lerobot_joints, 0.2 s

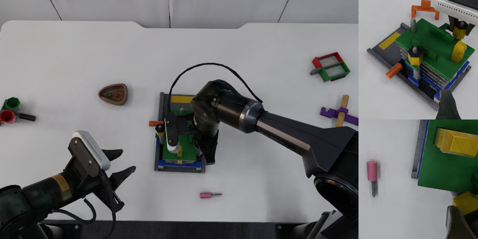R joints 48 104 -73 -3 62 -47, 236 -60 147, -2 1 -100, 99 11 -2, 25. L joints -50 41 -23 -3 22 3, 152 118 254, 50 -64 -59, -78 -63 2, 40. Camera -1 1 858, 38 0 -92, -1 -100 0
{"right_j1.pos": 47.5, "right_j2.pos": 104.3, "right_j3.pos": -72.6, "right_j4.pos": -3.2, "right_j5.pos": 62.5, "right_j6.pos": -47.5, "right_grip.pos": 25, "left_j1.pos": -50.4, "left_j2.pos": 40.9, "left_j3.pos": -22.5, "left_j4.pos": -3.4, "left_j5.pos": 21.7, "left_j6.pos": 3.3, "left_grip.pos": 40}

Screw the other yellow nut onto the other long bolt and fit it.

{"right_j1.pos": 46.2, "right_j2.pos": 105.3, "right_j3.pos": -74.6, "right_j4.pos": -3.5, "right_j5.pos": 63.1, "right_j6.pos": -47.2, "right_grip.pos": 0, "left_j1.pos": -50.4, "left_j2.pos": 40.9, "left_j3.pos": -22.5, "left_j4.pos": -3.4, "left_j5.pos": 21.7, "left_j6.pos": 3.3, "left_grip.pos": 41}
